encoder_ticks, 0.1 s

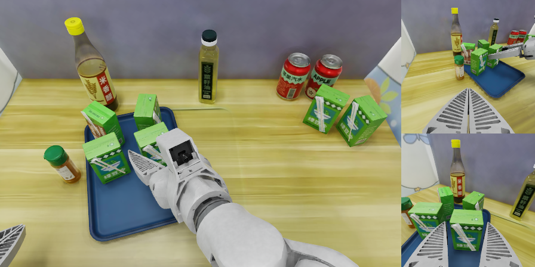R joints -70 5 -45 -115 7 -56 -21, 516 215 75, 75 45 -48, 51 -86 0, 89. L joints 128 16 -53 -135 -28 28 -46, 334 414 95, 80 -28 -53, -33 -94 0, 0. Camera 208 121 556, 58 0 -82, 1 -100 0
1256,2105,1530,744,2131,1407,1813,89,3510,2232,1442,515,1729,2365,1519,0

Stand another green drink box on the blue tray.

1242,2091,1529,711,2130,1407,1813,90,3510,2232,1442,515,1729,2365,1519,0
